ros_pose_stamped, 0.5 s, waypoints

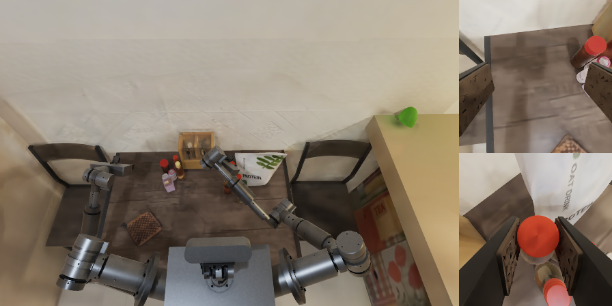R 535 -61 203, 45 -40 -80, -68 -74 -1, 26. L 510 463 253, 60 -8 -80, -13 -99 1, 78. Camera -159 -11 1397, 54 -3 -84, -3 -100 1
right_pose: {position: {x: 0.5354, y: -0.0613, z: 0.2027}, orientation: {x: 0.883, y: -0.344, z: 0.297, w: 0.112}}
right_gripper: {position: 0.0258}
left_pose: {position: {x: 0.5104, y: 0.4632, z: 0.2530}, orientation: {x: 0.946, y: -0.061, z: 0.316, w: 0.024}}
left_gripper: {position: 0.0780}

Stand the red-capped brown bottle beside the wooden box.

right_pose: {position: {x: 0.5496, y: -0.0299, z: 0.2186}, orientation: {x: 0.893, y: -0.318, z: 0.301, w: 0.104}}
right_gripper: {position: 0.0000}
left_pose: {position: {x: 0.5113, y: 0.4612, z: 0.2522}, orientation: {x: 0.946, y: -0.062, z: 0.317, w: 0.024}}
left_gripper: {position: 0.0778}
